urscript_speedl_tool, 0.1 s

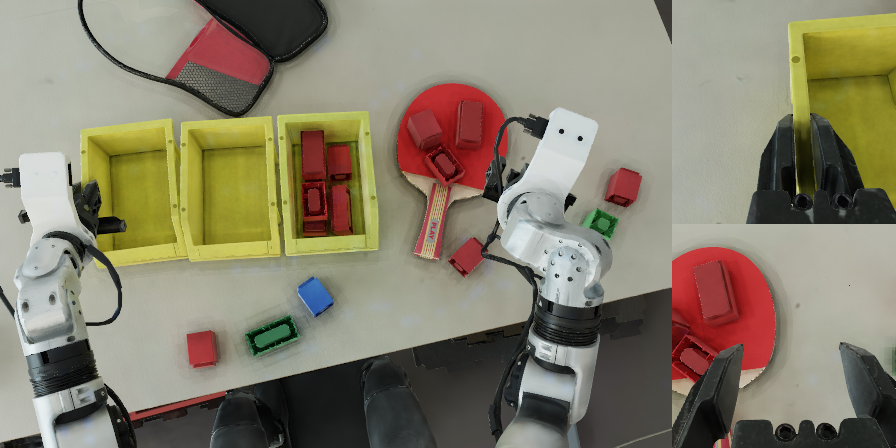R 233 741 267, 21 74 65, 93 7 -37, 63. L -314 766 257, -8 60 80, 100 0 10, 11. Camera 838, 0 96 26, 100 0 0

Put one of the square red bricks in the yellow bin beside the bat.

speedl(in_tool([0.012, 0.142, 0.042, -0.24, 0.06, 0.13]), a=5) # right
rq_move(62) # right
speedl(in_tool([0.000, 0.000, 0.000, 0.00, 0.00, 0.00]), a=5) # left
rq_move(255) # left
